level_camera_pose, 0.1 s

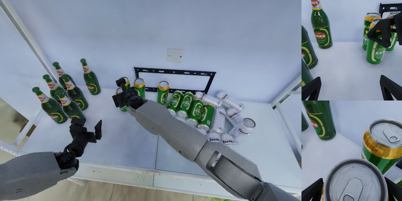R -161 635 540, -48 50 72, 84 1 55, 79. L -273 612 352, 11 24 97, 99 1 -12, 80. Base. Head 8 52. Camera 767, 0 79 62, 100 0 0
R460659385452550572584501555079 L432653338511524597599501488080 B500500500 E500500

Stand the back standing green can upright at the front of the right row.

R462653380451548573583501555081 L432653338511524597599501488081
